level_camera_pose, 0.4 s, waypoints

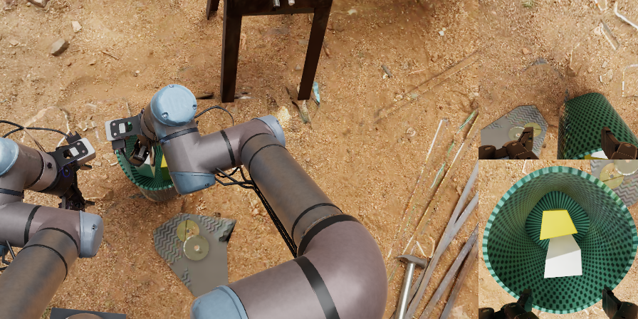R -152 1028 338, -32 94 10, -31 -1 -95, 80. L -263 1025 224, 30 95 6, -14 -2 99, 79. Camera 1307, 8 96 27, 100 -8 0
R462757334468594510469499405080 L434756306530595506486498599079

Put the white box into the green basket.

R462756334468594510468499405081 L434756306530595506486498599078
